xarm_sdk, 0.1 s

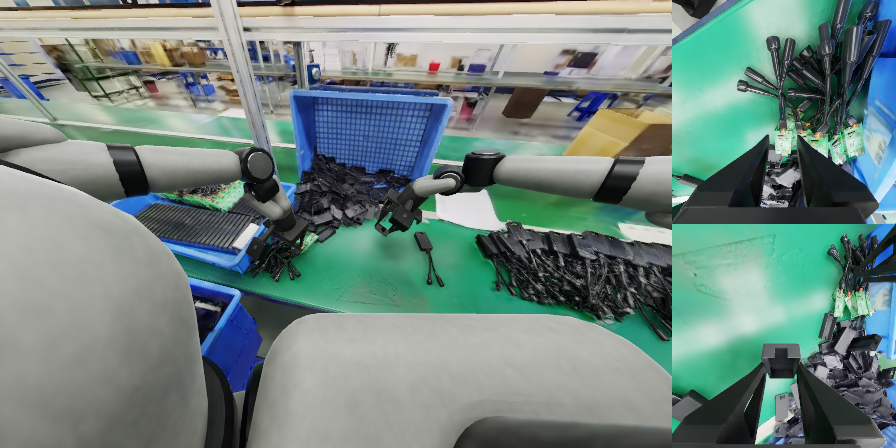R 421 -70 103, -6 47 -88, 46 79 40, 35. L 395 179 61, 9 -9 -99, 57 82 -3, 34. Base. Camera 62 61 482, 70 0 -72, 1 -100 0
right.set_servo_cartesian([420.8, -69.5, 103.0, 155.7, -15.2, 156.5])
right.set_gripper_position(327)
left.set_servo_cartesian([395.2, 178.8, 61.4, -178.5, 7.3, 145.7])
left.set_gripper_position(320)
base.move(0.0, 0.0, 0.0)

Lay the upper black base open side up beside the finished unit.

right.set_servo_cartesian([421.9, -76.5, 99.6, 157.4, -10.8, 158.5])
right.set_gripper_position(0)
left.set_servo_cartesian([395.2, 178.8, 61.4, -178.5, 7.3, 145.6])
left.set_gripper_position(323)
base.move(-0.1, -0.1, 0.0)
